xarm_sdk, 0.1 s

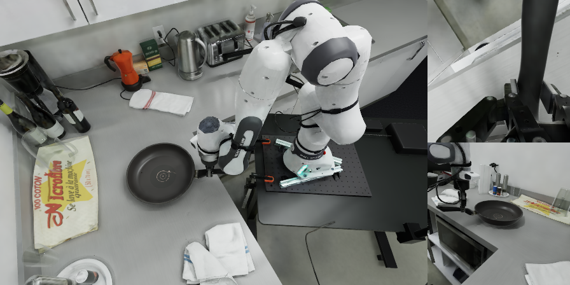R 399 69 299, 0 0 -100, -1 100 0, 27. Camera 359 527 1218, 3 -56 -83, -100 -5 0
arm.set_servo_cartesian([398.6, 68.7, 298.8, 179.9, 0.1, -179.2])
arm.set_gripper_position(272)

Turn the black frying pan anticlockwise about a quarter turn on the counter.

arm.set_servo_cartesian([402.1, 46.0, 296.8, 180.0, 0.0, -172.3])
arm.set_gripper_position(0)
